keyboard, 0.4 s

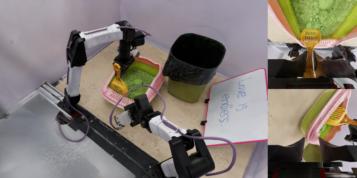R 21 842 560, -35 70 62, -34 -71 61, 52. L -77 760 720, -9 99 -13, 86 1 -52, 24. Camera 938, 0 78 63, 100 0 0

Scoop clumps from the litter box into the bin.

R> x7 L> d2 r2 w2 i8 q1 l5 x24
